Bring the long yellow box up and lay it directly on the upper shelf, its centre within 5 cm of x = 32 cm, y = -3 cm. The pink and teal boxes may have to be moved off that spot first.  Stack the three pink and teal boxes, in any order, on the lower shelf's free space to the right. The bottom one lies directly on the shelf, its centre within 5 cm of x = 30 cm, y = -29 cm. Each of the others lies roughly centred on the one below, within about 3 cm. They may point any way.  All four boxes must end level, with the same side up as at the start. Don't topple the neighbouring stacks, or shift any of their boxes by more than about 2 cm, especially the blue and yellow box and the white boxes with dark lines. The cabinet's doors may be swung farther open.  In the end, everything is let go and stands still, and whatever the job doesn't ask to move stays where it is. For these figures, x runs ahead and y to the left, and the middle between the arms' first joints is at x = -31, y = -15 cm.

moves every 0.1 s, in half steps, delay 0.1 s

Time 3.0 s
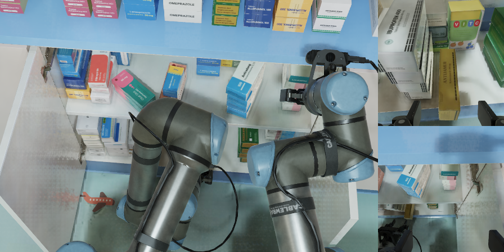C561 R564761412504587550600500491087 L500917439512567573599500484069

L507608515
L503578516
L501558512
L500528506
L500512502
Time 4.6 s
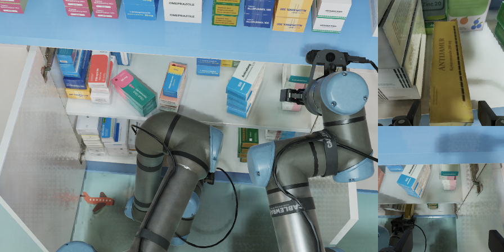C561 R564761412504587550600500491087 L503944451513567573598500482069

L500506506
hold
hold
L500502500500500500460
L500500500500500500460
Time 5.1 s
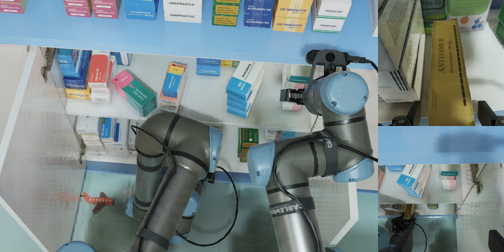C561 R564761412504587550600500491087 L503945452513567573598500482068

L500500500500500500460
L500500500500500500460
L498500500500500500462
L500498500500500500462
L500486498500500500462
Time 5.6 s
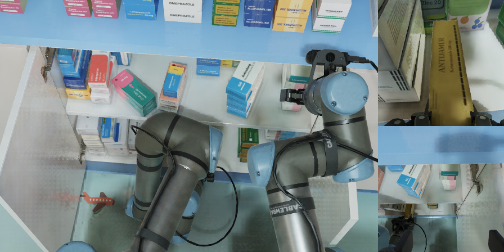C561 R564761412504587550600500491087 L503945452513567573598500482038

L500476496
L500468496
L500468498
L502478500
L502488500
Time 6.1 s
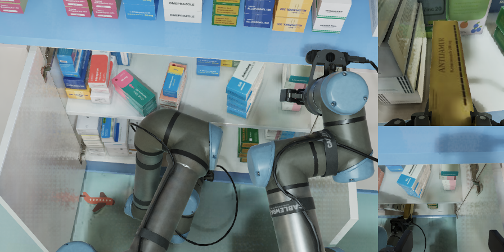C561 R564761412504587550600500491087 L503940451513567573598500482038

L502496500
hold
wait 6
L501494486
L502488470
L505476441
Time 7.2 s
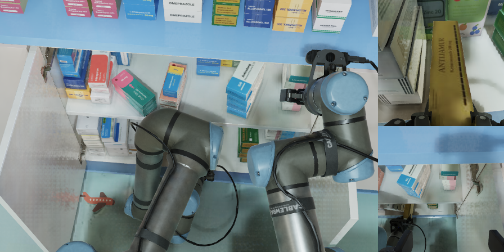C561 R564761412504587550600500491087 L503939450513567573598500482038

L508468423500502500490
L510460405
L510458401
L512454397500502500490
L512452399
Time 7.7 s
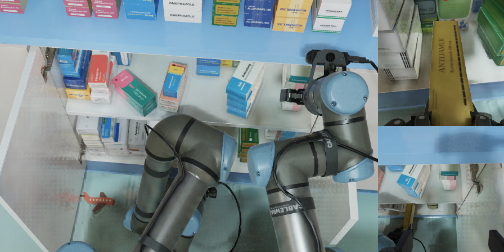C561 R564761412504587550600500491087 L505931430514567573598500481038

L512440403
L511428409
L508402427
L505388441
L503370468
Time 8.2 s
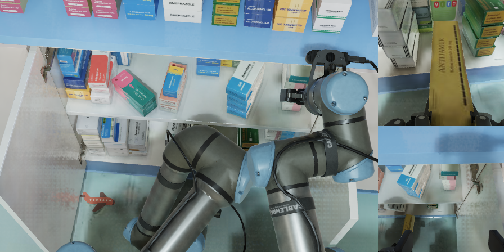C561 R564761412504587550600500491087 L507913410514567573598500481038

L503364484
L502356498500498500490
L500358498
L500356500500496500490
L500356500
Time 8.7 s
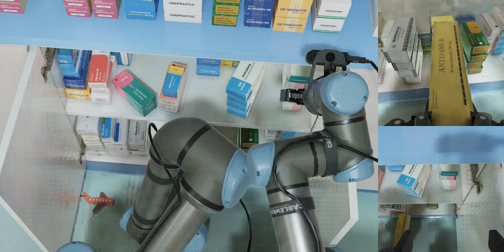C561 R564761412504587550600500491087 L508882407514567573598500482038

L500356500500496500490
L500358500
L496364524
L492370547
L483416592
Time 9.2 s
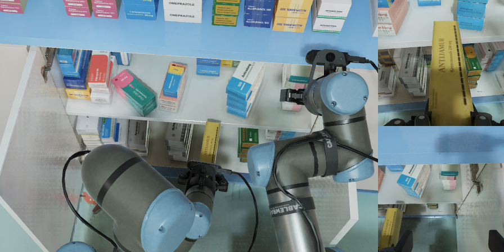C561 R564761412504587550600500491087 L507849409512567573599500484038

L480456620500504500490
L473504641
L473516641500508500490
L479530632500506500490
L482530626500506500490
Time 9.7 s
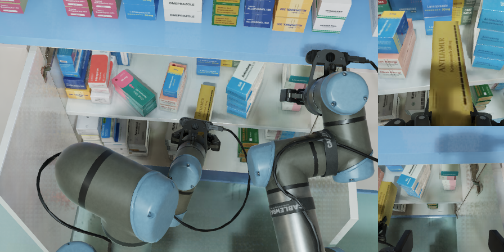C561 R564761412504587550600500491087 L502843436515567573598500480038

L496534595
L502536568
L505536532
L501532516
L500518504
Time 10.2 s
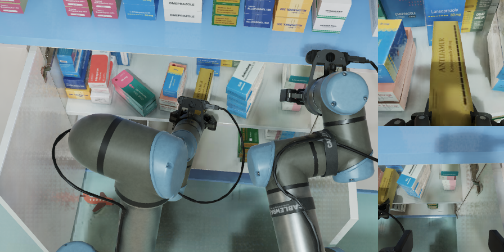C561 R564761412504587550600500491087 L502850453516567573598500479038

L500508502
hold
hold
hold
L500502502500500500526
L500502502500500500526
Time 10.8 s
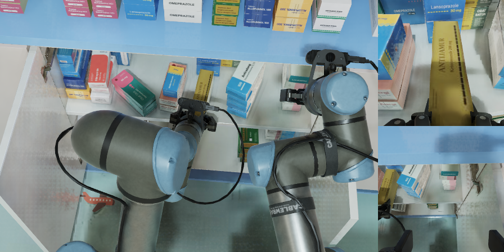C561 R564761412504587550600500491087 L502852454516567573598500479038

L500502502500500500526
L500502500500500500519
L500502500500500500507
hold
hold
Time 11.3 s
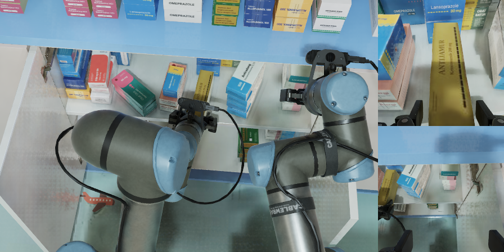C561 R564761412504587550600500491087 L502852454516567573598500479064

L497486490
L496470480
L491446461500502500500
L488434451500504500500
L463436459500490500510
L440448475498472500510
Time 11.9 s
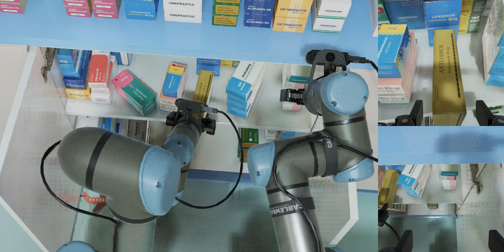C561 R564761412504587550600500491087 L500842447516567572598500478065

L422474498496456500510
L419488511494452500500
L417498521494450500500
L415496521496448500500
L417496521496448498500
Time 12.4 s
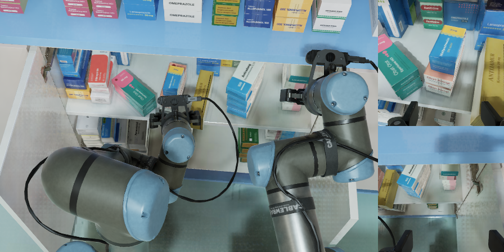C561 R564761412504587550600500491087 L482837447491570571599500512074

L417496521496450498500
L417496521496450498500
L415496521496450498500
L421500535498450498500
L424506548498452498500
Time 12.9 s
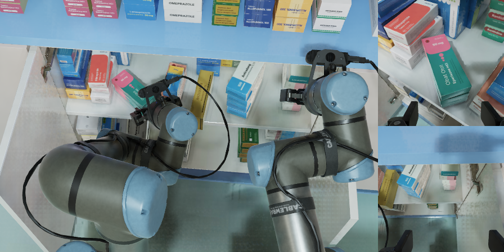C561 R564761412504587550600500491087 L463837452465572560586500551074

L440516573498460498500
L451522586498466498500
L472520577500478500500
L482516556500486500500
L494508525
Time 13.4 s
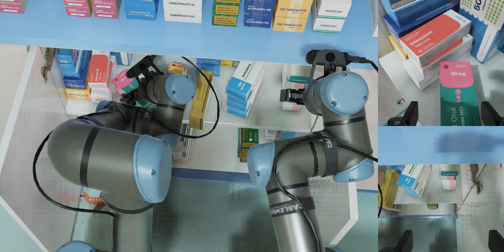C561 R564761412504587550600500491087 L451840468451573547569500572074

L495504510
hold
hold
L497508510
L494516521500504500500
L492530527
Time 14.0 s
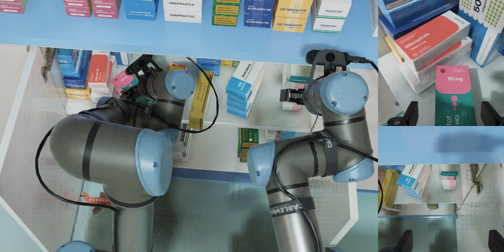C561 R564761412504587550600500491087 L450842471450573546568500573074

L492538525
L493540517
L493534513
L496520504
L498510502
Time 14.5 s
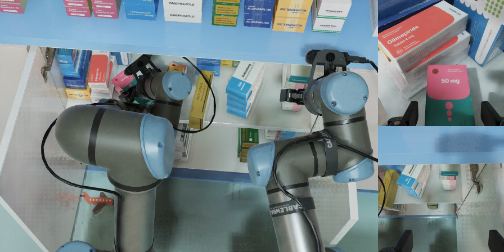C561 R564761412504587550600500491087 L449849475451573547569500572074

hold
hold
L500500500500502500460
L500500500500502500460
L500500500500500500460
